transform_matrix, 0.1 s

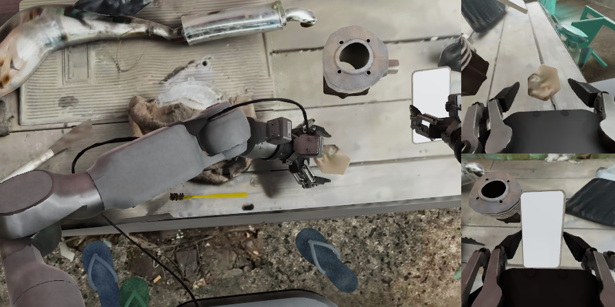R 448 -387 119, 65 1 -76, 1 -100 0, 81. L 378 -193 21, -9 -74 -67, -99 13 0, 93. Camera 163 37 1119, 22 -2 -98, -9 -100 0
right matrix: 0.761 0.014 0.649 0.448 0.009 -1.000 0.011 -0.387 0.649 -0.003 -0.761 0.119; gripper: 0.081
left matrix: -0.090 -0.991 -0.094 0.378 -0.664 0.130 -0.737 -0.193 0.743 -0.004 -0.670 0.021; gripper: 0.093

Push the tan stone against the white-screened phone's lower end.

right matrix: 0.762 0.015 0.648 0.448 0.009 -1.000 0.012 -0.387 0.648 -0.003 -0.762 0.119; gripper: 0.040
left matrix: -0.090 -0.991 -0.095 0.377 -0.663 0.131 -0.737 -0.195 0.743 -0.003 -0.670 0.017; gripper: 0.088
